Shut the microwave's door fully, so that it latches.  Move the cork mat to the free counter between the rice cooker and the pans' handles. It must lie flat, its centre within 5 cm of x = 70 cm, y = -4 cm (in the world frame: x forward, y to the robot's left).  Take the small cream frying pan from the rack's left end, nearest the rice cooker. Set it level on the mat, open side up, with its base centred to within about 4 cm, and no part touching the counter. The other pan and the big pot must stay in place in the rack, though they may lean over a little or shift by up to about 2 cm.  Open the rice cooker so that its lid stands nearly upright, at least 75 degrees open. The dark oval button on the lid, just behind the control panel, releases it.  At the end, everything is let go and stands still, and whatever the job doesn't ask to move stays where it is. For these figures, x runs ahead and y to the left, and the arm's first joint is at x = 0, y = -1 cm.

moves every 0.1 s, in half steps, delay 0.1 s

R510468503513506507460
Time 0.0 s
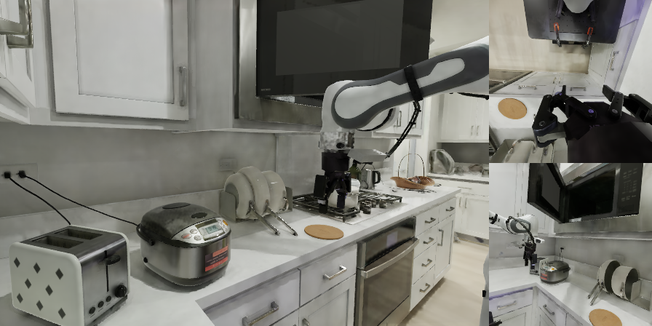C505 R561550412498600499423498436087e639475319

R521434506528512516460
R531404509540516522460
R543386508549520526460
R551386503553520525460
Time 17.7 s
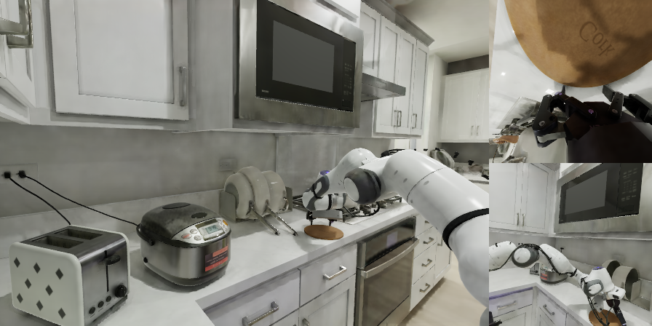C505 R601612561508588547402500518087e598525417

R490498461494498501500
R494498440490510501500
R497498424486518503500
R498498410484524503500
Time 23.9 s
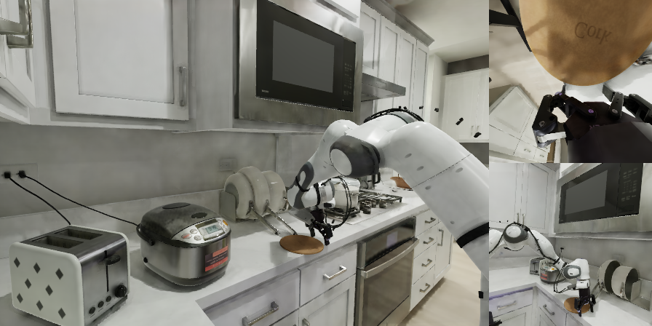C505 R586613510522597512460498591087e577501393

R487486491
R487486491
R489486491
R491488491
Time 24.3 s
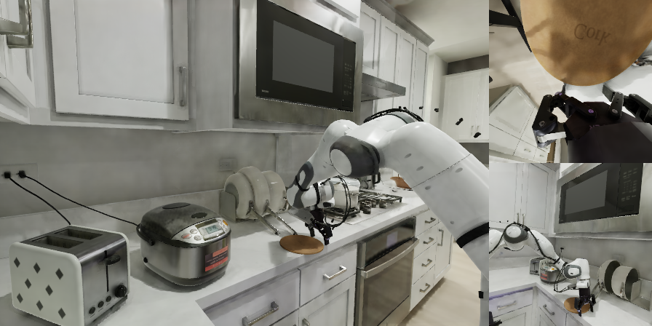C505 R585612510522597511459499591087e577501393

R495492492
R497494492
R499494492
R499494494
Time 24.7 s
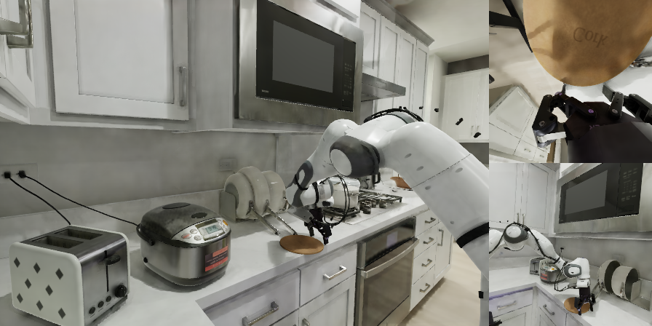C505 R584612510522597510459500591087e577501393

R499496494
R499498494
R499500494
R501502494
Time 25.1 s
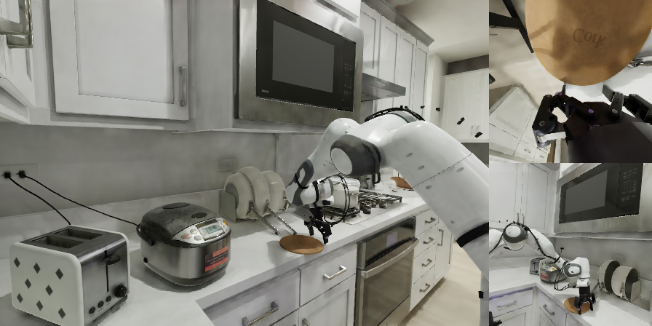C505 R584611509521597510460500591087e577500393

R499502494
R500502496
hold
hold
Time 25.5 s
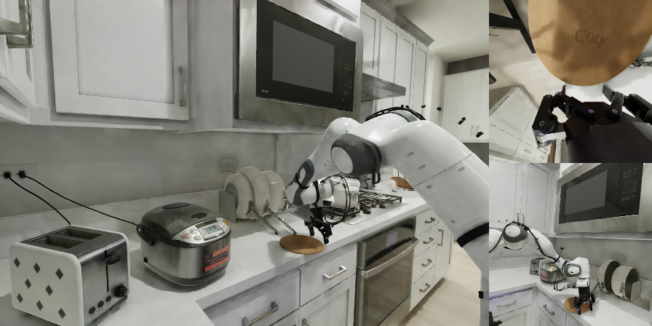C505 R584611508521597509460500592087e577500393

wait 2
R494504499
R489506493
R481506490
R475504486
R466502485502504502500
